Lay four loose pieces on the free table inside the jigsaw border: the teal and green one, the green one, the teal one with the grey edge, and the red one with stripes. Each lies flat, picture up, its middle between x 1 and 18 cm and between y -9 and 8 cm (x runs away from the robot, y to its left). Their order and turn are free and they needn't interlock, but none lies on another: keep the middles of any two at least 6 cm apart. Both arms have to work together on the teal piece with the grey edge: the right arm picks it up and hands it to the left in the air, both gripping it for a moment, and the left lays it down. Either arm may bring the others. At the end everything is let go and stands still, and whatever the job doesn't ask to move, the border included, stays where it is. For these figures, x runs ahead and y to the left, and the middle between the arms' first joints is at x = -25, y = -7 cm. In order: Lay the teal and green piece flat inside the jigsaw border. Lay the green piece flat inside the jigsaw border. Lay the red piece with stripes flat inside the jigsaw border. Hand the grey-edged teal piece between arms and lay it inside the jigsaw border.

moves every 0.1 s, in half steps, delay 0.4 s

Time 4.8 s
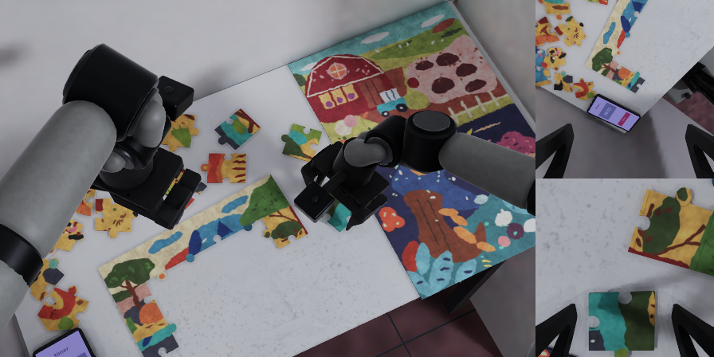C567 R524774355476594476428500569075e598687312 L464700331503600499589497455089e446628261

R501506498
R499506498
R498506499
R501506498
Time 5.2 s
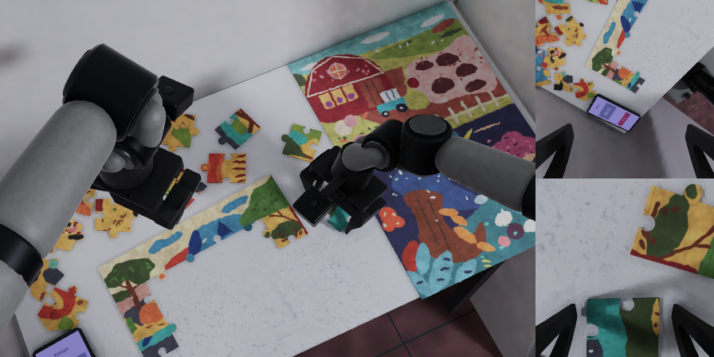C567 R524775355477594475428500569075e597688312 L464700331503600499589497455089e446628261

R501508496
R499508496498502499495
R501506496498502499495
R502506494498500499492
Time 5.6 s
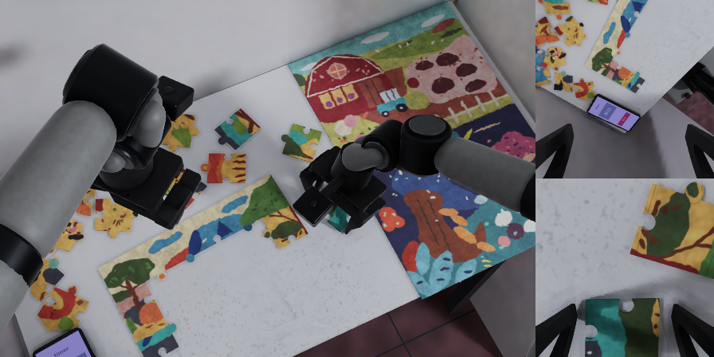C567 R524775356477594475428500569075e596689312 L464700331503600499589497455089e446628261

R502506494498500499492
R502506494498500499492
R501506496498500499492
R501506496500500500492
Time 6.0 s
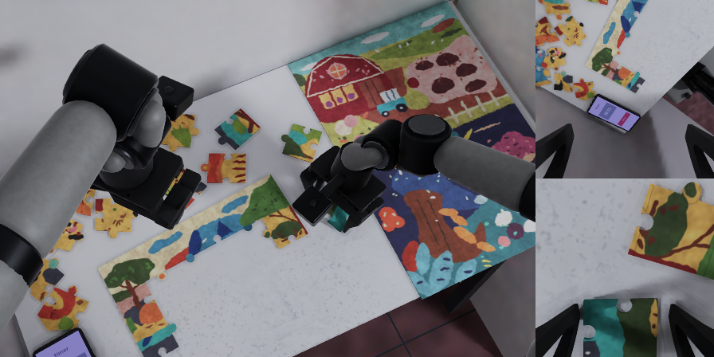C567 R524775356477594476428500569068e596689312 L464700331503600499589497455089e446628261

R502506494500500500492
R502504494500500500494
R501504496500500500495
R499506496500500500495
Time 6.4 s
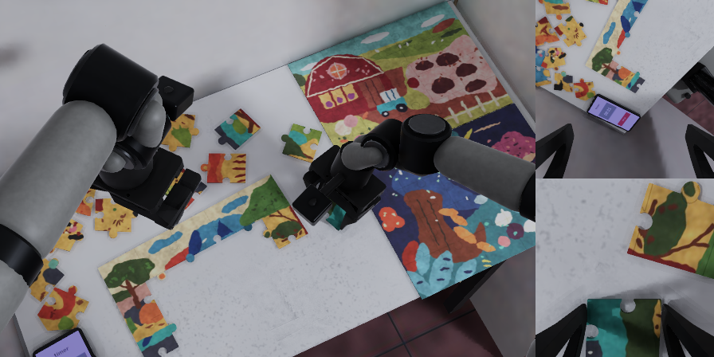C567 R524775356476594475428500569057e596689312 L464700331503600499589497455089e446628261

R499494496500500500506
R500484494
R499464496
R503446503
R503456509
R504478507
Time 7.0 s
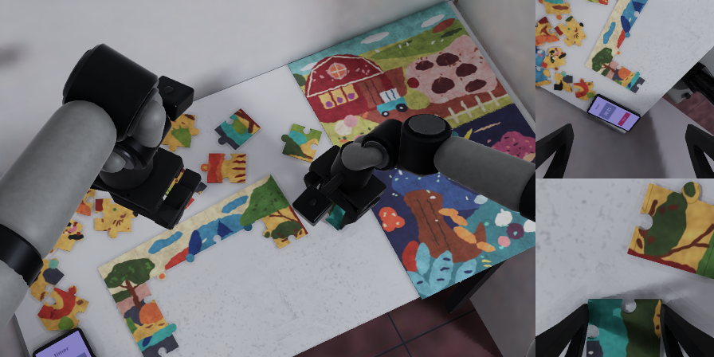C567 R523775355477594475427500569056e597688312 L464700331503600499589497455089e446628261

R504494499
R504494499
R504494499
R502494501
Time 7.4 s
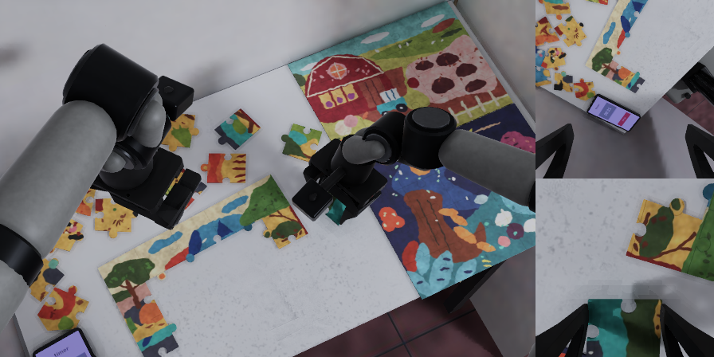C567 R523769356476594476427499569056e598685312 L464700331503600499589497455089e446628261

hold
hold
hold
hold
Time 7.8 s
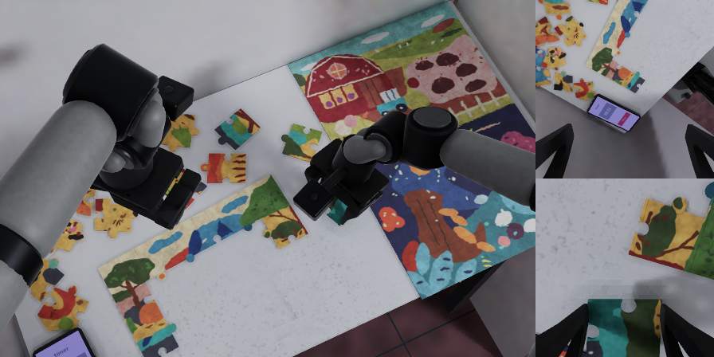C567 R524769355476594476428500569056e599685312 L464700331503600499589497455089e446628261

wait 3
R485494475500512500500
R469486451500524500500
R463486448499522502500
R467488455501524502500
R468492453502528501500
R467494449500522500500
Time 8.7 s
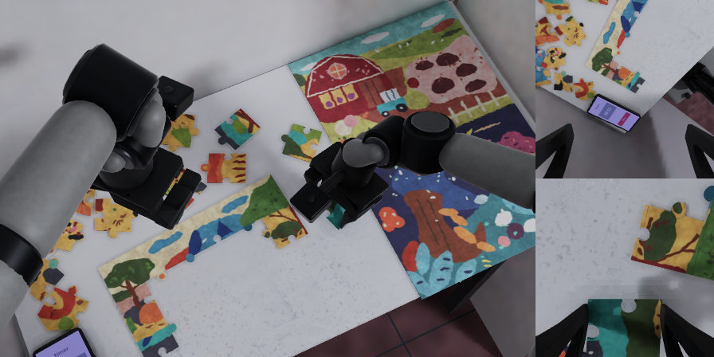C567 R521767350475594477434501575056e600684311 L464700331503600499589497455089e446628261

R463498449501522502500
R459502446501528502500
R459506440499522502500
R457508441499522502500
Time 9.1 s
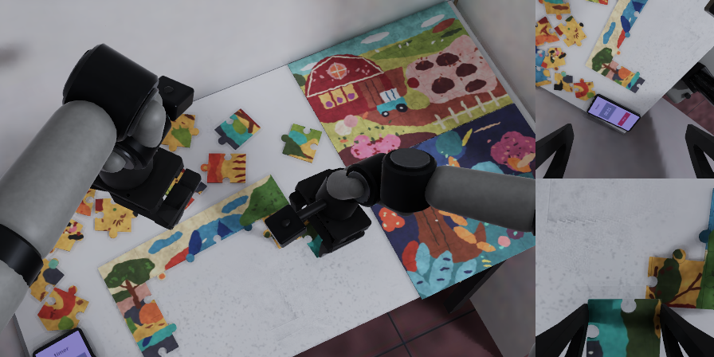C567 R515765340472594481448502586056e602684310 L464700331503600499589497455089e446628261

R456510445501526502500
R457512441499522504500
R463520449497518503500
R471522464499518502500
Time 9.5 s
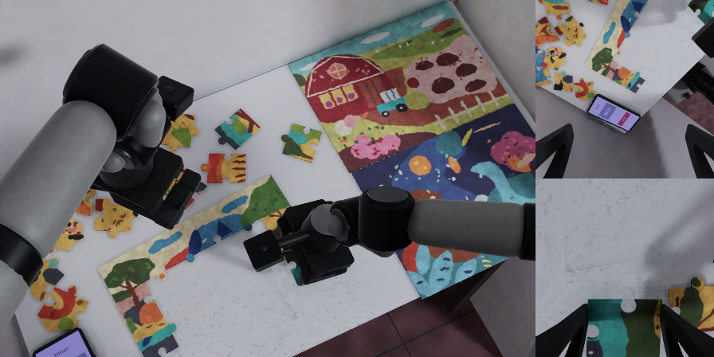C567 R509765330470595489466500594056e600689309 L464700331503600499589497455089e446628261

R474520469501514504500
R474514476501512504500
R480512484499510502500
R481508486499508502500
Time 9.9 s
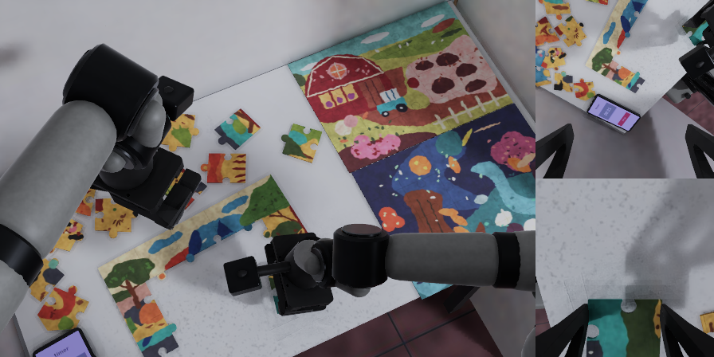C567 R503769320469595493481501598056e596699307 L464700331503600499589497455089e446628261

R487504494501506502500
R490506497
R493508502
R493508504
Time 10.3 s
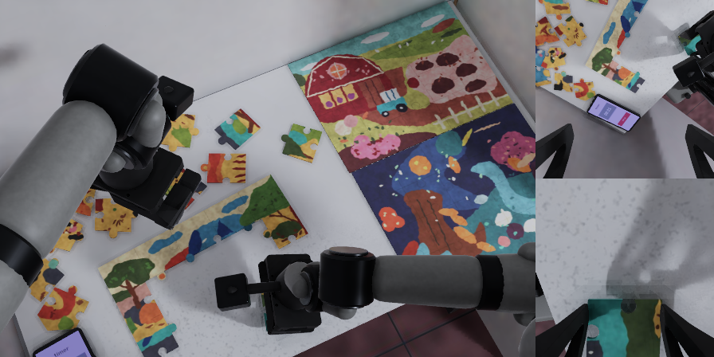C567 R500772316468594495487501599056e593706305 L464700331503600499589497455089e446628261

R494510507
R494512505
R493510504
R490504505503500503514e496496505
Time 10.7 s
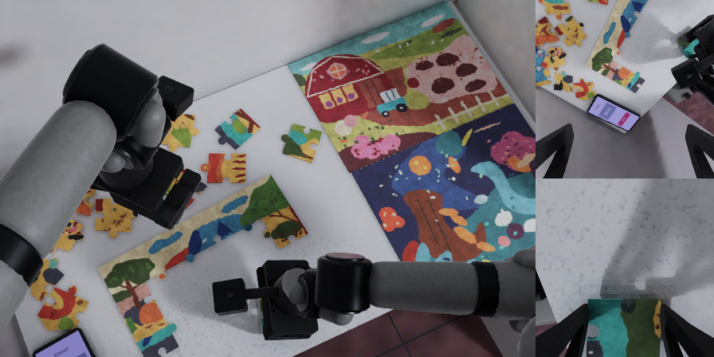C567 R500773315468594494488502599056e593708304 L464700331503600499589497455089e446628261

R490500507503500503514e496496505
R493498504501500502509
R493498504
R493500504
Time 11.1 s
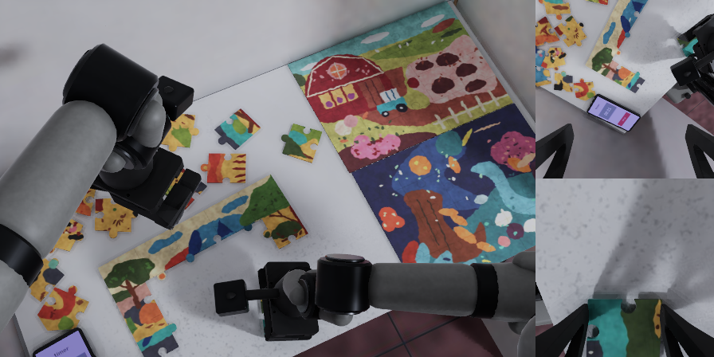C567 R500775315467594495489501599060e593708303 L464700331503600499589497455089e446628261

R493498504
R497500503
R499500504
hold
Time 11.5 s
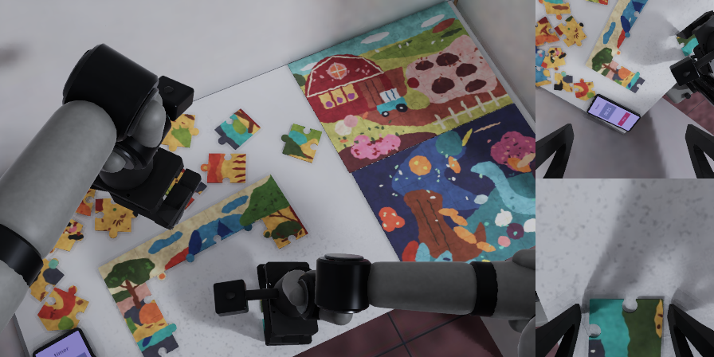C567 R499775315467594495489502599069e592708304 L464700331503600499589497455089e446628261

hold
hold
hold
R500486500
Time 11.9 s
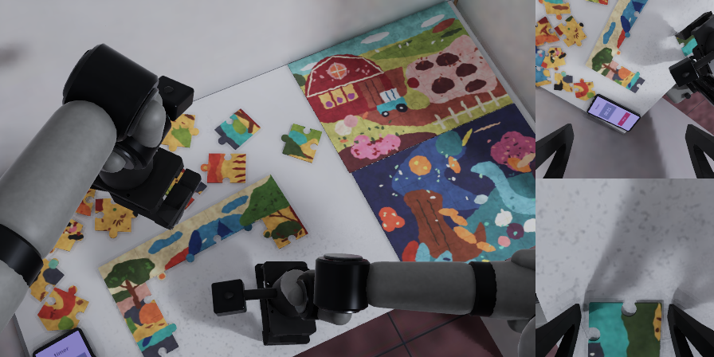C567 R499775315467594495489501599069e592708304 L464700331503600499589497455089e446628261

R500472500
R505464526501504502508
R513464554499510502508
R519470562500512500500
R518480553498510501500
R517488555496510501500
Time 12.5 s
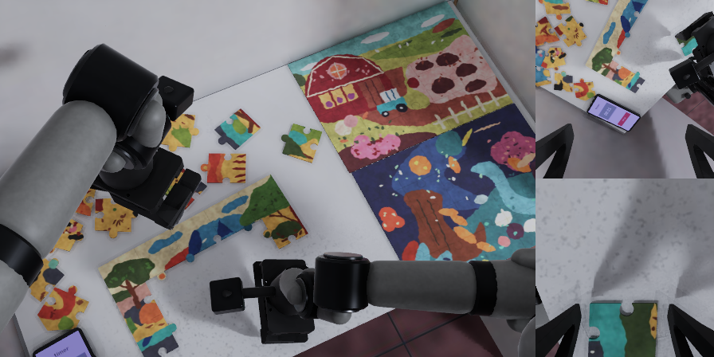C567 R498771317464593497490500599072e592707304 L464700331503600499589497455089e446628261

R519490562498510501500
R517490561498510501500
R517494561498510501500
R515494561497510503500
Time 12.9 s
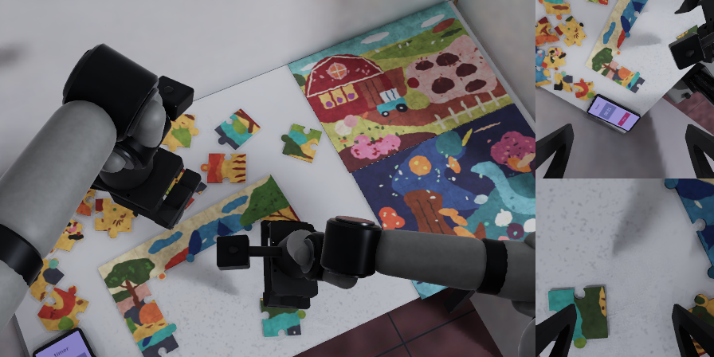C567 R500766331463593501499499600076e594704306 L464700331503600499589497455089e446628261

R511494562497510503500
R511496562497510503500
R507494560499508504500
R505494560498508506500
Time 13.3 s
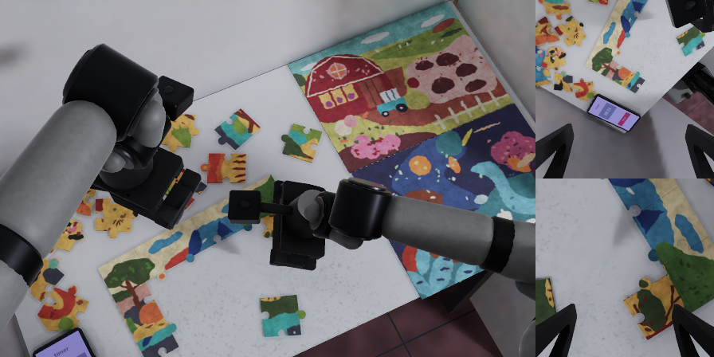C567 R503764346461592504507498600076e594702308 L464700331503600499589497455089e446628261

R506496564498510506500
R509496563499510504500
R507496560499508504500e480486517
R506498566499508504500
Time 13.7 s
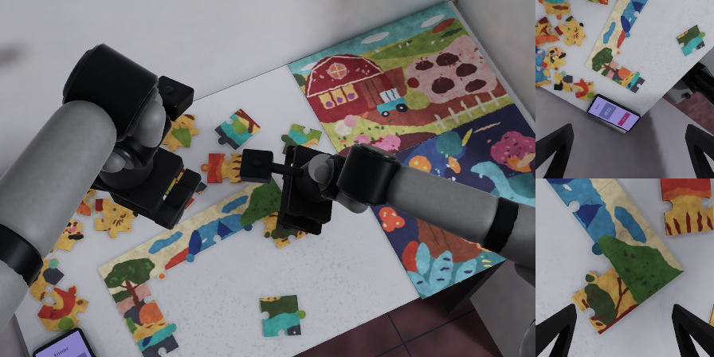C567 R506764359459591507515499599076e593701310 L464700331503600499589497455089e446628261

R506496566498510506500
R500500556498508506500
R501504546499506504500
R501504538499506502500
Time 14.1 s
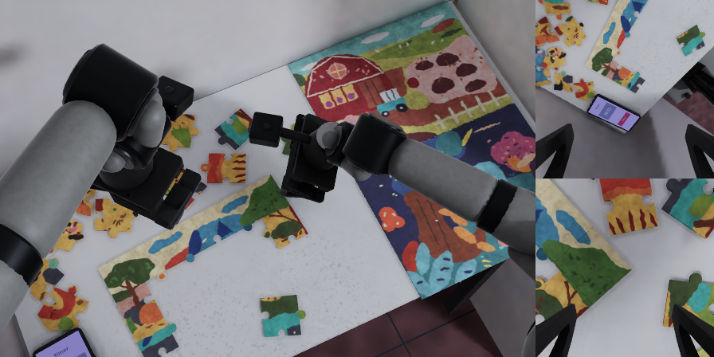C567 R509765374458590511523499597076e589700312 L464700331503600499589497455089e446628261

R499500531
R497500524499502502500
R499498518
R498502508
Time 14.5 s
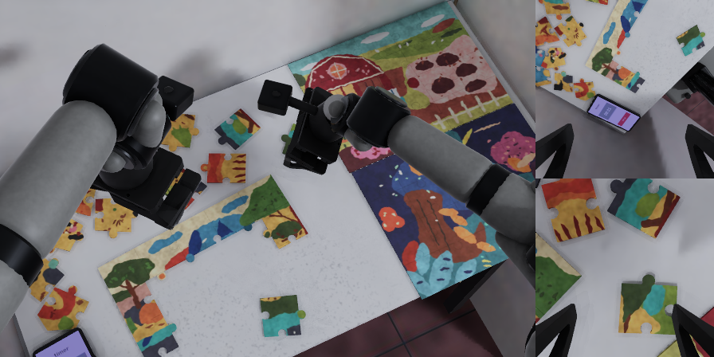C567 R511767384457589513529500596076e584700314 L464700331503600499589497455089e446628261

R496506501
R496508499
R498508499
R499510498
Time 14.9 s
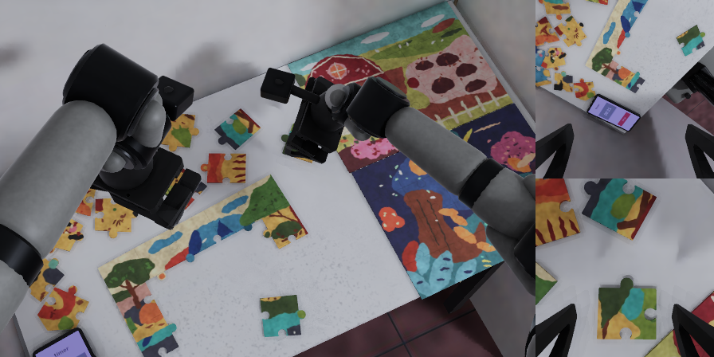C567 R511768388456589514531500595076e582700315 L464700331503600499589497455089e446628261

R499512498
R499510498
R499504498
hold
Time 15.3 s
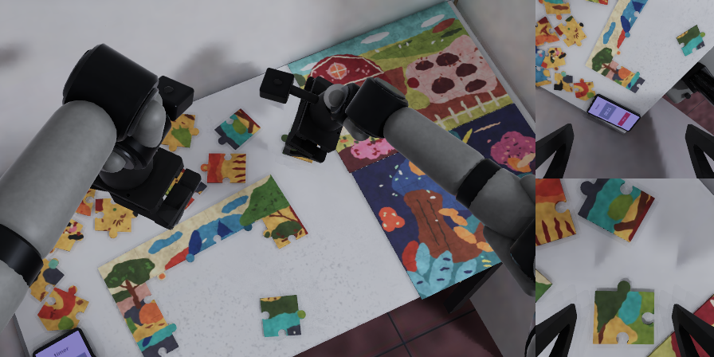C567 R511769389456589514530499595076e581700315 L464700331503600499589497455089e446628261

hold
hold
R496510501499502502500
R494518505
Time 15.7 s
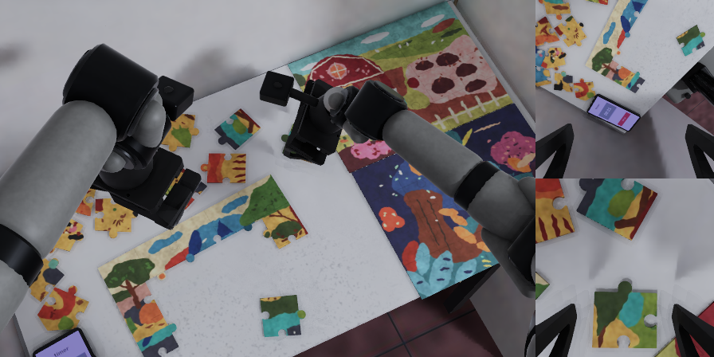C567 R511770389456589514530500595076e580701315 L464700331503600499589497455089e446628261

R496524501
R498518499
R498510499
R500506500
R502506501
R502506501
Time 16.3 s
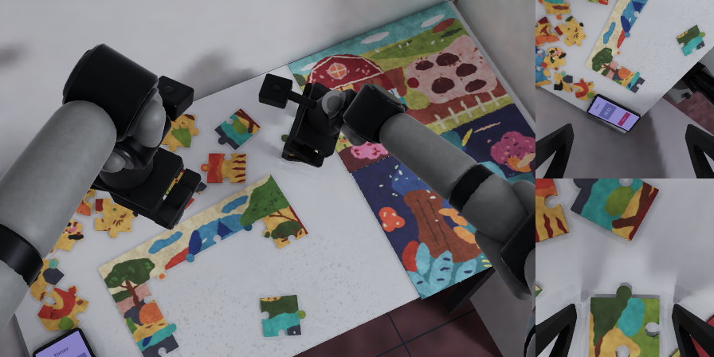C567 R510774389456589514531501595076e578702315 L464700331503600499589497455089e446628261

R502506501
R500506500
R500506500
R500508500
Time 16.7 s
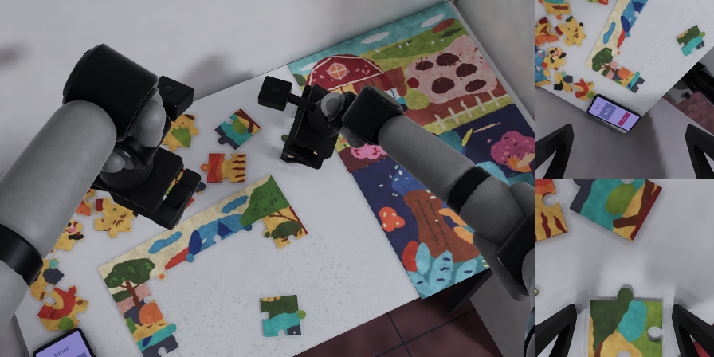C567 R510775389455588514531501595076e578702314 L464700331503600499589497455089e446628261

R502508499500500500495
R503508497498500499495
R504506495498500499492
R504506495499500498492
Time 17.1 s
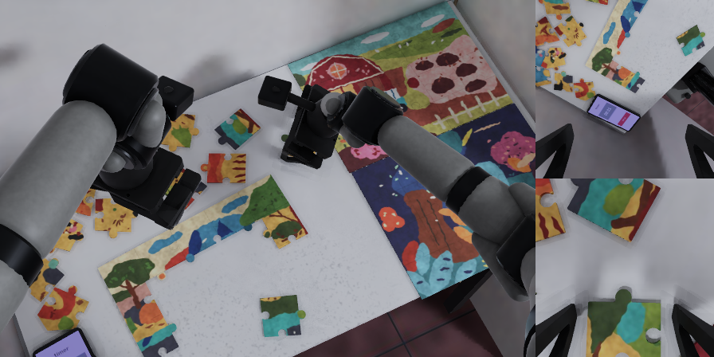C567 R509775389455588514531500595076e578703314 L464700331503600499589497455089e446628261

R504506495499500498492
R503506497498500499492
R503504497498500499492
R503506497499500498492
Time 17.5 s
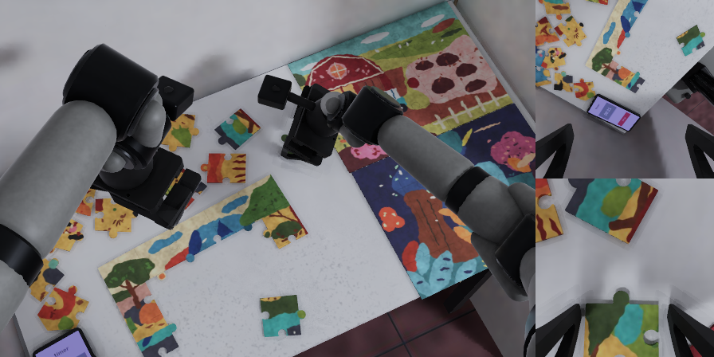C567 R509775390455588514531500595065e577703314 L464700331503600499589497455089e446628261

R503504497500500500495
R501504498
R499504496
R501494496498500499506
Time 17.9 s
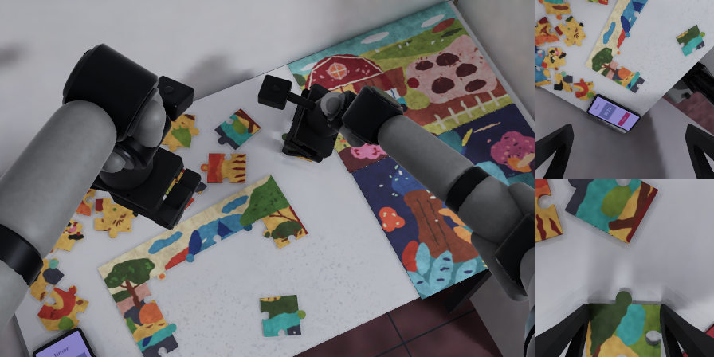C567 R509775390455588514531500595055e577703314 L464700331503600499589497455089e446628261

R499484496
R502464499
R501444504
R499454510
R499472510
R499486504
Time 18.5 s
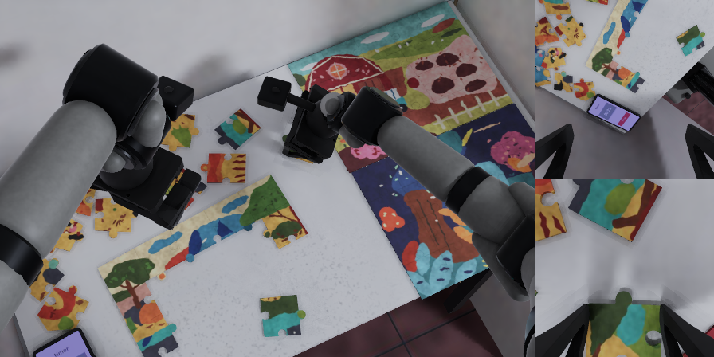C567 R510774388456589513531501595055e578702315 L464700331503600499589497455089e446628261

R499490502
R498490501
R498490501
R499492502
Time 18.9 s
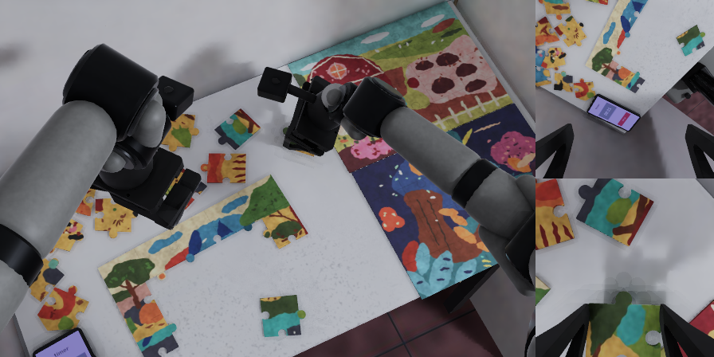C567 R510769389456589514531500595055e580700315 L464700331503600499589497455089e446628261

R501494502
R501496502
R499496502
R498496501
hold
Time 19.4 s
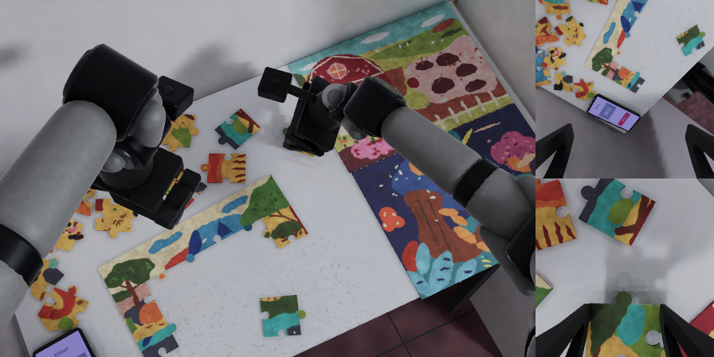C567 R510769389455588514531501595055e580700315 L464700331503600499589497455089e446628261

hold
hold
hold
R489496474
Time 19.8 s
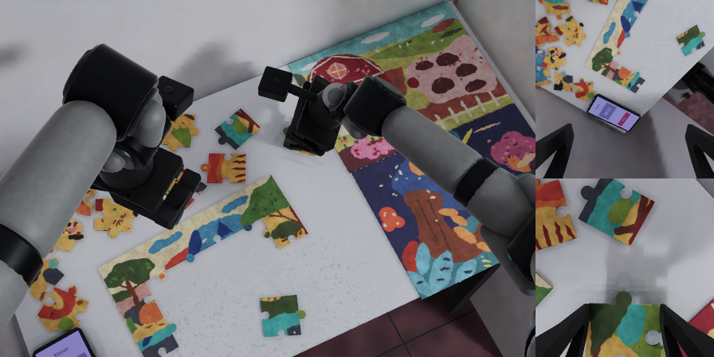C567 R510768389455588514531501595055e581700315 L464700331503600499589497455089e446628261

R478490446500496500500
R475496430500492500500
R484508428
R486508433501496498500
R480504432
R480504432501496498500
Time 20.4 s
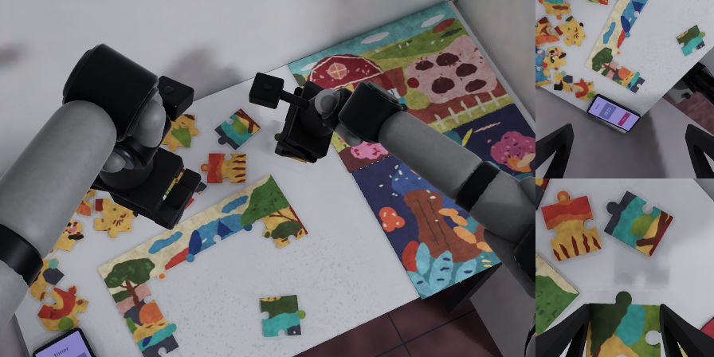C567 R505765380454588512527501596055e583701314 L464700331503600499589497455089e446628261

R480506432499494498500
R479506431499494498500
R490504462
R487506459500498500500
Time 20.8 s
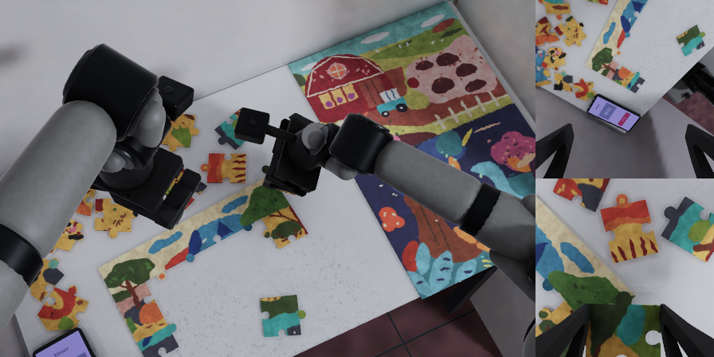C567 R500764367454588511524500597055e586704311 L464700331503600499589497455089e446628261

R484506447502498501500
R473506428500494500500
R476510426498494499500
R474506432500496500500
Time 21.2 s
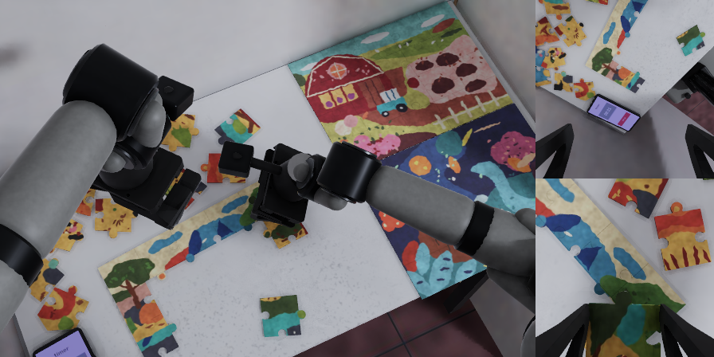C567 R497764357455589510521500598055e587707308 L464700331503600499589497455089e446628261

R468502430499494502500
R469506428499494502500
R470506433500496500500
R470508431500494500500
